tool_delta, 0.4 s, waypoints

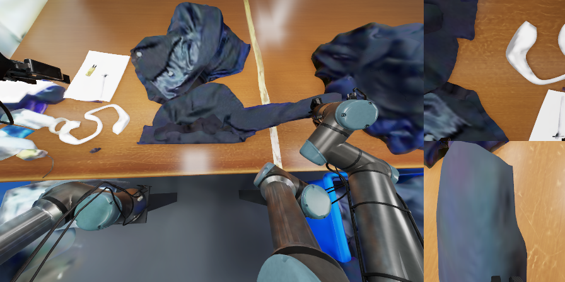R 474 532 332, 34 80 50, 26 43 -87, 10. L -446 322 297, 0 88 48, -100 2 -4, 88. Camera 744, 3 94 34, 100 -3 0

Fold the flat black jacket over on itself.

R476448402524520478491
